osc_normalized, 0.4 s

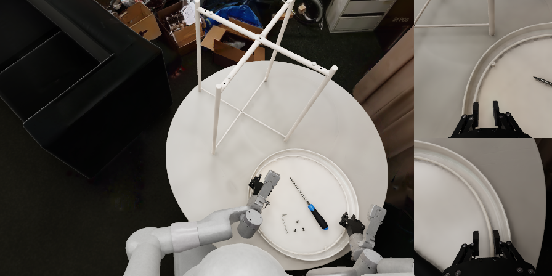R 184 -514 53, 60 -36 -71, -48 -88 3, 22. L 367 -206 58, 70 -42 -58, -55 -83 -6, 22. Camera 128 49 1113, 39 -4 -92, -11 -99 0

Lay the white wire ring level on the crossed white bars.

[-0.043, -0.033, -0.009, -0.011, 0.024, -0.042, 0.37, -0.031, -0.046, -0.016, 0.001, -0.030, -0.006, 0.37]
